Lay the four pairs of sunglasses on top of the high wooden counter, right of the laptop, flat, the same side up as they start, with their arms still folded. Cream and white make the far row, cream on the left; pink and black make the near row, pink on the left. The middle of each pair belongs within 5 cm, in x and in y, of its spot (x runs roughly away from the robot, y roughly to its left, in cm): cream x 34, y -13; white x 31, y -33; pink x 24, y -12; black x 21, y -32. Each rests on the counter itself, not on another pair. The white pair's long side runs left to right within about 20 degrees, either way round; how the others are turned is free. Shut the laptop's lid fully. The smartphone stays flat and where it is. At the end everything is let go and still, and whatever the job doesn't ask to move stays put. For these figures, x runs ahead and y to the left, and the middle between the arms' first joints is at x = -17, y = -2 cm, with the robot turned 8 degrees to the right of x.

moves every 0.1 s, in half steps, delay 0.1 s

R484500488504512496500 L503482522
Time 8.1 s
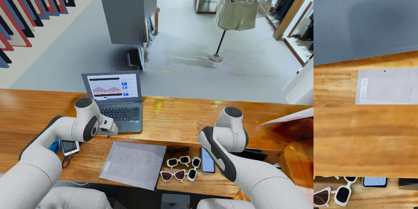C550 R583700348501600497600499494079e575610236 L429696359499600499599501489079e420610245

R465500475508524494500 L505462546504498500500
R435502452514544488500 L511430586506496500500
R410504429521558481500 L514410618504494500500
R397506411525568477500 L518396640504492500500
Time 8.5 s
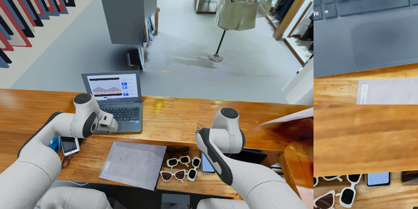C550 R576699346505600499597495478078e573613231 L430687368499600506599501489079e420609249

R393506401529574475500 L519394652500490500500
R397510399531576475500 L521394655498490500500
R401516399529578475500 L523396657496490500500
R403538413529576475500 L523396657498490500500
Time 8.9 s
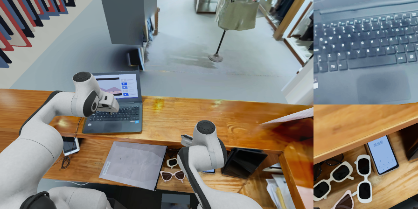C550 R558700334519598508582489444078e569623216 L432669388500599512600501493079e422605263

R406560425527576477500 L521394659498490500500
R410594449523570479500 L519396662498490500500
R413620465519564481500 L517396664498490500500
R415642485516558486500 L513414674500490500500
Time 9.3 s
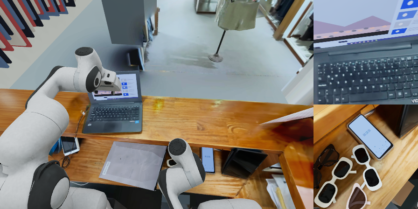C550 R544708326532594513560491421078e566629210 L434654407500599515600501495079e423603279

R414656499512552488500e376432624 L510430684500488500500
R408662507508550492500e350436651 L504460696500488500500
R400664509506550494500 L498482706500488500500
R396660509506550496500 L494528690500490500500
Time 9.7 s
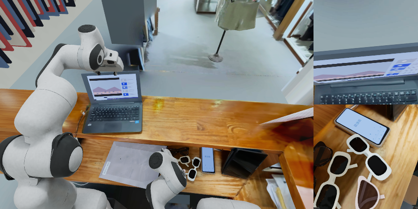C550 R532732325546588515536497407078e547626222 L436642433501598520600499500079e425608303

R394654505506548498500e335540615 L491564670500490500500
R410622505504540500500e364566566 L493582614498492500500
R430594506506532498500 L494582568498494502500
R462554509506520496500 L497552536
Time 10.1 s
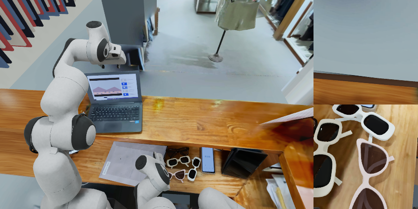C550 R519751325547588506517498402078e528628236 L436653452501598520600499502079e426615321

R484530506506512494500e455554483 L496522516
R498514504504508494500e473540479 L496504506
R502506502504506494500 L496498504
R502504502502504494500 L496500504
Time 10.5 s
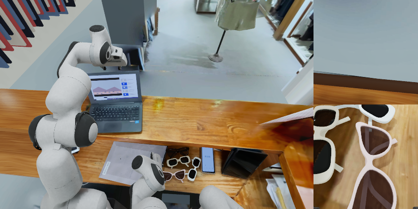C550 R516755326548587506513500401078e523633237 L435655454500598520600499503079e426617324

R502504500
R502504500
hold
hold
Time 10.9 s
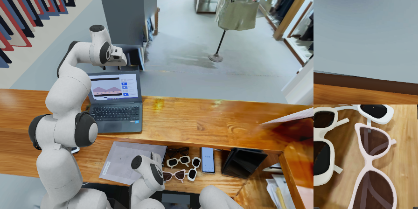C550 R517755326550586506512500401078e521635236 L435655454499598520600500504079e426617324

hold
hold
hold
hold
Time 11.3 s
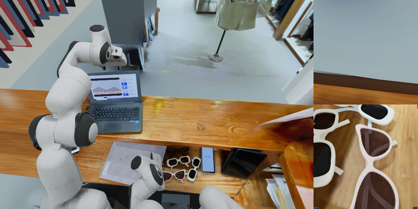C550 R517755326551586506512500401078e521636235 L435655454499598520600500504079e426617324

hold
hold
hold
hold
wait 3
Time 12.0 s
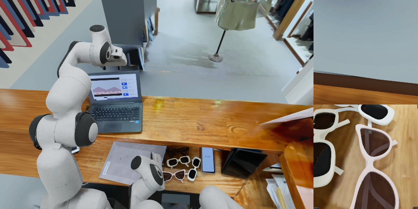C550 R517755326551586506512500401078e521636235 L435656454499598520600500504079e426617324

R514516496500506502500 L501506478
R530530495500510502500 L503510456
R538544497500510500500e472542491 L504506430
R542550503500506500500e466556485 L503498406
R538546511 L503490388498500500500
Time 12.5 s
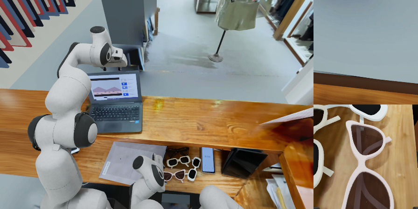C550 R519759324549587502507498400078e519637236 L436657453499598520600500504079e426616322

R537540517504496496500 L500484376496498500500
R529526519506494496500 L500490360494498500500
R521516519506494496500e481554473 L501498344490500498500
R513508520506494498495e487550468 L503512328488500498500
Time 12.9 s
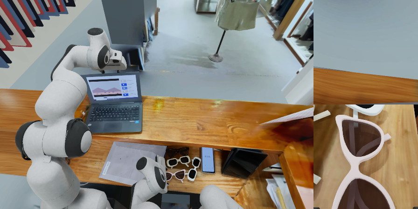C550 R523764324549587500504498400078e516643234 L436653440499598519600500504079e425610309

R511504518504494498495 L502524314486500498500
R508502514504494496494 L500544308484500498500
R506500512502494496494e493544466 L500560306482500497500
R504500508502494496494e495544466 L498580312482500497500
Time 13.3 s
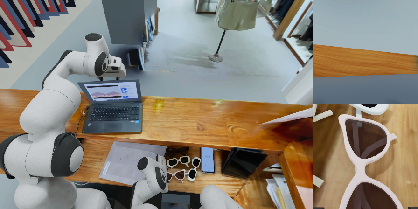C550 R523765325549587502505499400067e515646232 L438654424498599516600501504079e425605296

R502498508502496498494 L497596318482500497500
R502498506502498498494 L497610330484500496500
R502498504502500498495 L499620340484500494500
R500498502500502500495e500520486 L500630354486500494500
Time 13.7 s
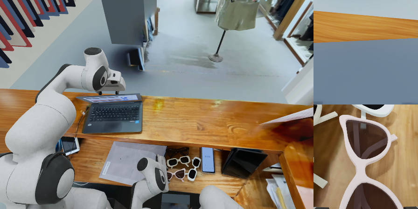C550 R524765326551586504508500400062e515651228 L438663404498600508600502504079e424603281

R500500500498502502507e500518488 L500636366486500494500
R496470498 L500642382490498494500
R492442498 L501646394492498494500
R488424496 L499640412496498494500
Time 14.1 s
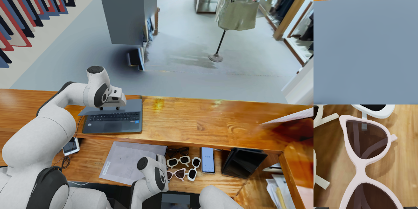C550 R523762327550587503507500400062e516653225 L438682389498600501600502503079e424603273

R490420492e541478463 L500630424498498494500
R502444490e529490469 L500606438
R512470490 L500586450
R522488493500500494500 L501566460
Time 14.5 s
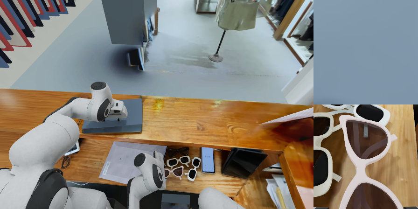C550 R519752326548588503507500400062e519652221 L438698384498600501600501503079e424603272

R524498497500500492500 L501554466
R524498499500500494500e502510492 L503542470496498496500
R518498499e502508494 L503532472496498496500
R512500498 L503526472496498496500
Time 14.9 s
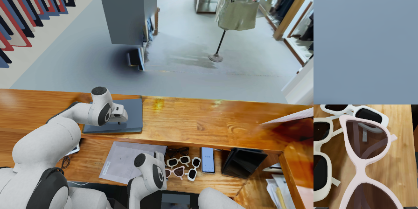C550 R521752326549587503507500400062e520653220 L438701383499600501600501503079e424603273

R504500498 L503522474
L503520474
L503518476
L503516476
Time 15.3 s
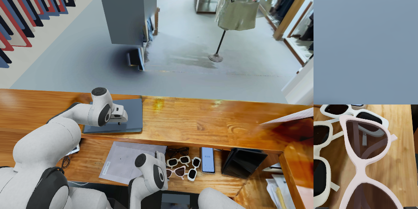C550 R522752326550586504508500400062e520654219 L438702382499600501600501504079e424603273

L503516478
L503516478
L503516478
L503516478
L503516478
L503516478
L503516478
L503516478
L503516478
R492470500 L501490472
R486440500 L497462468
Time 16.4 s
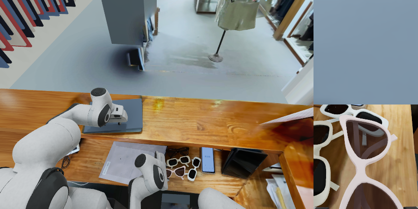C550 R522752326550586503508500400062e520653219 L438702382500600501600500504079e423603272

R478388501500502500500 L482420445
R470350501e543484465 L466380427498498498500
R464328499e543488465 L443356406
R460318499504502500500 L427346390
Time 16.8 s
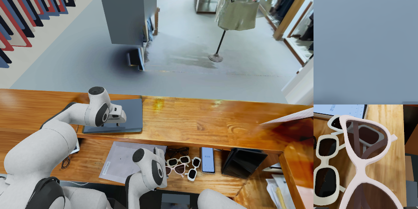C550 R520736326550587502506498400062e524650216 L436696376500600498600501505079e423605264

R460318511504502498500 L416350378
R461322523504504496500 L410360373504502500500
R462344567504504494500e456490551 L408368371
R463364605502506494500e427484590 L410374371504502502500
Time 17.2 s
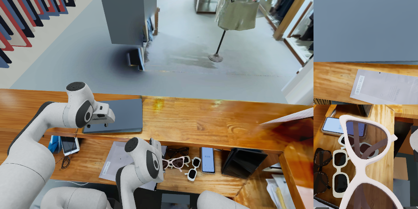C550 R513706327548588502506500400062e527647216 L425673359501600498600499507079e420613241

R467408651500506494500 L412378375
R473440683498508494500 L414376379504500502500
R474468699496508496500 L429394400
R470482703494506496500 L442414420
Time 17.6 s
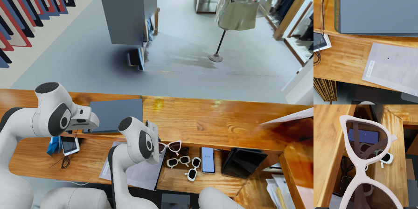C550 R510693349550586503502502400062e517646232 L414658343501600499600499509079e420622226

R467506681494504498500 L460444449
R467524659 L473466469
R471542605 L479478483
R474554561 L482482487
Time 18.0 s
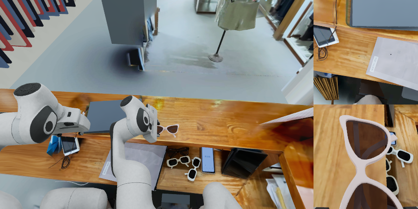C550 R508696372552586498498499400062e507645254 L411653338501600501600499509079e421626221

R477550529 L482482489
R478544515502496504500 L482482489
R482536513504498506500 L484482490
R488532514506500506500e494510504 L488486494
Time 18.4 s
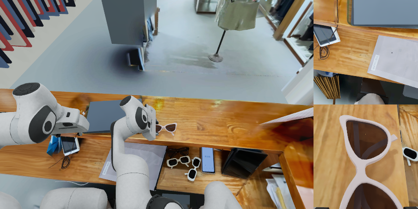C550 R506702374553585498500497400062e506646259 L410652337500600500600500508079e421626221

R492524516506502506500e494508504 L494492496
R496518516506502506500
R499516518508502504517
R501514518508502504517
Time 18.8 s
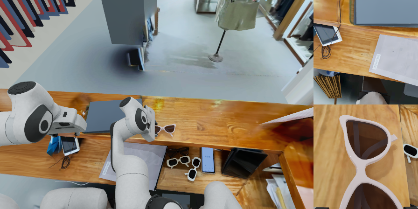C550 R505704374552586497501497400064e506647259 L409650336500600500600500508079e422626221

R501514518508502504512
R501512518506502504500
R500512514506502502500
R500508510
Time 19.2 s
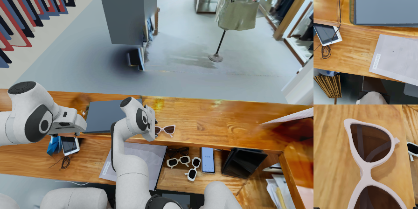C550 R505705375551586499501499400078e505647259 L409650336500600500600500508079e422626221

R498506506
hold
hold
hold
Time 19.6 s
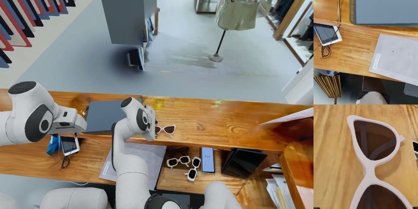C550 R505706376551586500500500400078e505648259 L409651336500600500600500508079e422626222

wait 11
R490470494
R482442491
R491424454498498498500
R506414418498494496500
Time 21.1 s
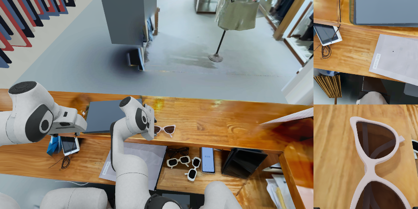C550 R504703376550587501501501400078e506647258 L409651336500600500600500508079e422626222

R536442371498490492500
R563474338496486490500
R589508319494482486500
R604526315496480484500
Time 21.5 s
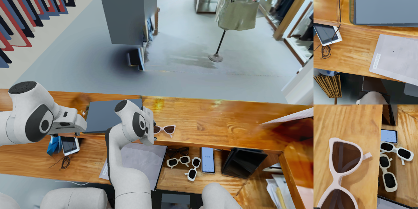C550 R506693357552585504505502400078e513646240 L409651336500600500600500508079e422626222

R609554329498478484500
R609574347501476482500
R595614389505476482500
R580644426506478484500
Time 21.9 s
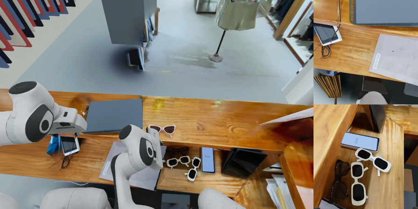C550 R515701335556583506513499401078e523647220 L409651336500600499600500508079e422626222

R561668466506482488500
R548680491504486488500
R538682507504488488500
R530682511502490490500
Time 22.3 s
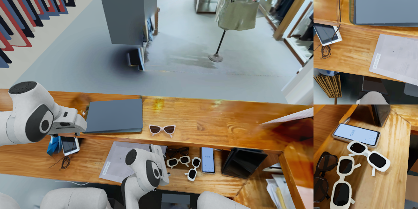C550 R521729327559579514523500403078e527656211 L409651336500600499600500508079e422626222

R527666541502492490500
R524648571502494492500
R519600587500496494500
R513562592
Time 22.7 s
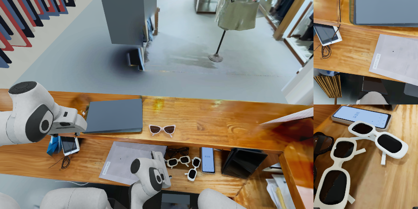C550 R525752333562577518526502403078e518663217 L409651336500600500600500508079e422626222

R504528566
R499512538
R494508512496494498500
R496506500498492498500
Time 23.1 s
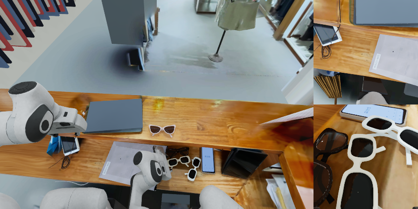C550 R526755342562577516524501403078e510666225 L409651336500600500600500508079e422626222

R498506498498492498500
R502504498498494498500
R502504498
R504502500
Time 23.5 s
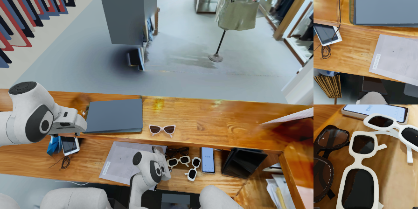C550 R525756341562577517527500404078e510667225 L409651336500600500600500508079e421626221

R504500502
R504500502
hold
hold
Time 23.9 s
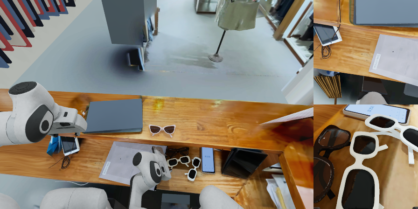C550 R526756342562576518528500404078e510668225 L409651336500600500600500508079e421626221

hold
hold
R494520500500492500500
R486540502500486500500
R494546504500488500500
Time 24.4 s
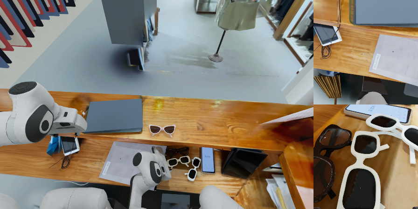C550 R525758342561577520530500405078e510669224 L409651336500600500600500508079e421626221

R506544508500492500500
R520532505
R528522503
R538512501
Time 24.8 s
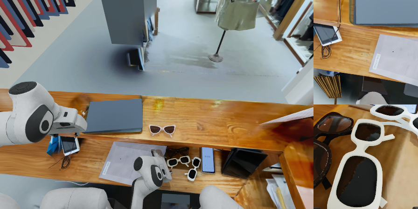C550 R526764341561576522534500406078e510671224 L409651336500600500600500508079e421626221

R542506499
R544502501
R544502503
R530502501
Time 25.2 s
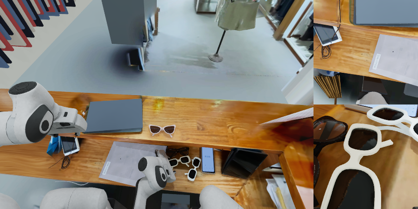C550 R532764342561576523534501406078e510671224 L409651336500600500600500508079e421626221

R516504500
R504504500496502502495
R498504498496502502495
R496504498496502502494
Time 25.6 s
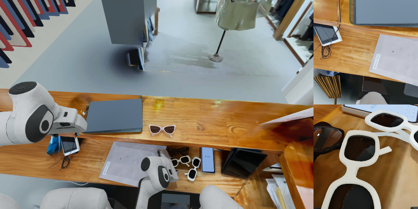C550 R535764342562575523534501406071e510672224 L409651336500600500600500508079e421626221

R496504498496502502494
R496504498496502502494
R496504498496500502494
R494504498498500502494
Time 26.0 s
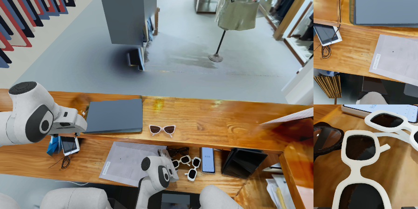C550 R536764342561576522534500406059e509671225 L409651336500600500600500508079e421626221

R494504498498500502494
R496502498500500500494
R498500498500500500494
R500500500500500498494
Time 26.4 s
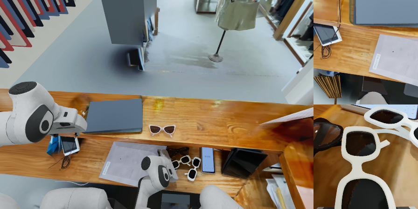C550 R535764342560577521534500406049e509670226 L409651336500600500600500508079e421626221

R500498500500500498494
R500498500500500498495
R500498500500500498507
R494472494
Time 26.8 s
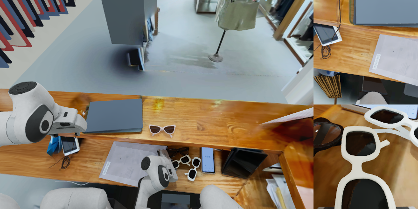C550 R535764342561577521534499406048e509669226 L409651336500600500600500508079e421626221

R488446486
R479428479
R475420469
R485440468
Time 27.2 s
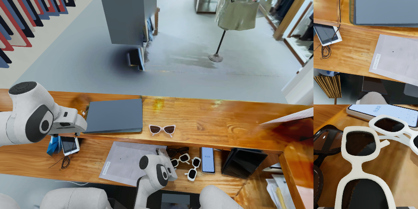C550 R532757342561576522536499407048e511667224 L409651336500600500600500508079e421626221

R497464472
R507482478502506500500
R512488484502506500500
R512490488502506500500
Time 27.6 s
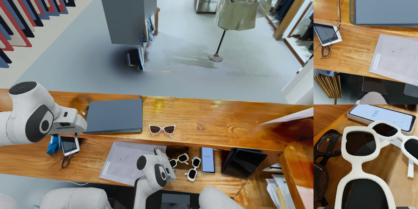C550 R530754340560577523536499407048e514664221 L409651336500600500600500508079e421626221

R510490488502506500500
R506490490
R504492492
R500494496
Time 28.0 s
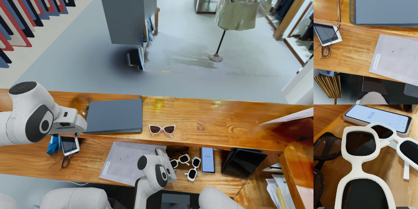C550 R531753339561577521534500406048e514664220 L409651336500600500600500508079e421626221

hold
hold
hold
hold
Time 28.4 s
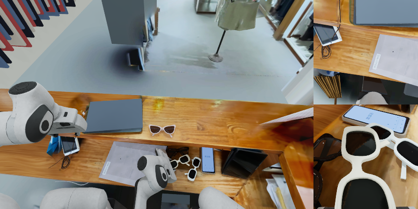C550 R531753338561577522534500406048e516664219 L409651336500600500600500508079e421626221

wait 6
R496482484
R489464464
R478418449500504500500
R470380439502508500500
R469350451502512502500
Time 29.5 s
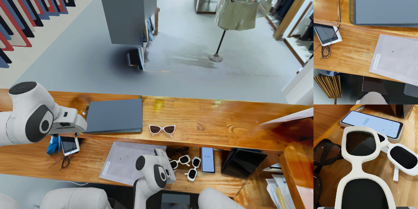C550 R530746335562576520532499405048e519662216 L409651336500600500600500508079e421626221

R469338467500514504500
R474336485500516504500
R472336497500518502500
R465342525500520502500
